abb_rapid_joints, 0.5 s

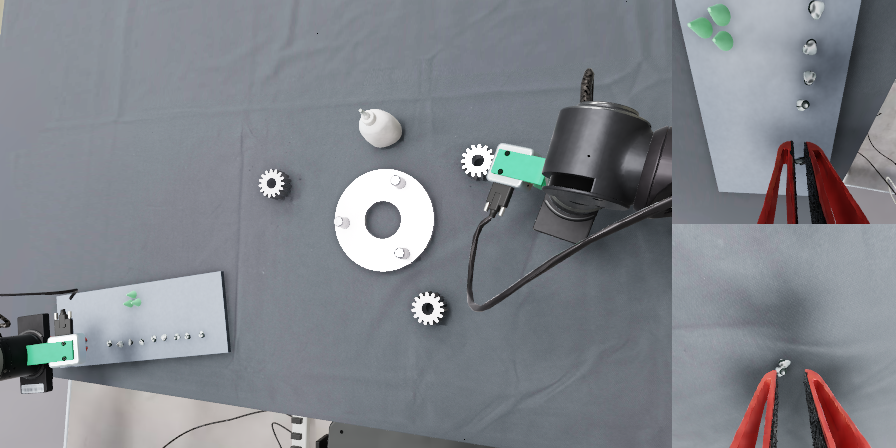R joints 19 135 -64 -23 -82 5, 381 -228 44, 2 2 -100, 94 -34 1, 18. L joints 1 83 -44 32 56 32, 166 483 55, 1 -1 -100, -99 -16 -1, 8. Camera 298 -197 703, 8 36 -93, 3 -93 -36
T_ROB_R: MoveAbsJ [18.8,134.8,-63.8,-23.1,-82.3,5.2], vmax, fine, tool0;
T_ROB_R: g_MoveTo 17.7;
T_ROB_L: MoveAbsJ [1.0,83.0,-44.0,31.6,56.4,32.5], vmax, fine, tool0;
T_ROB_L: g_MoveTo 7.9;

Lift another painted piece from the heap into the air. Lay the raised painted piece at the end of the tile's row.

T_ROB_R: MoveAbsJ [17.4,134.9,-64.6,-23.6,-82.9,4.7], vmax, fine, tool0;
T_ROB_R: g_MoveTo 18.0;
T_ROB_L: MoveAbsJ [3.9,83.9,-44.7,34.4,55.4,30.2], vmax, fine, tool0;
T_ROB_L: g_MoveTo 0.0;
